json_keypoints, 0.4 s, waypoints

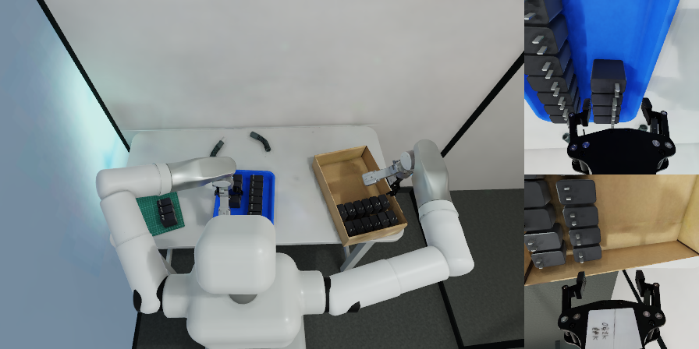R 454 -517 168, 21 2 -98, 95 24 21, 68. L 436 91 107, 20 0 -98, -1 100 0, 69. Camera -164 -40 1218, 53 0 -85, 0 -100 0
{"right": {"points": [429.1, -519.4, 285.3, 412.4, -527.1, 158.7, 496.4, -506.3, 177.3]}, "left": {"points": [412.1, 90.8, 225.0, 435.8, 135.9, 107.5, 436.3, 46.5, 107.4]}}

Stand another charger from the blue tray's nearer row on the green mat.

{"right": {"points": [428.4, -518.8, 286.3, 411.4, -526.6, 159.5, 496.5, -505.5, 178.5]}, "left": {"points": [412.9, 81.7, 223.4, 438.3, 125.6, 105.9, 435.3, 36.3, 105.8]}}
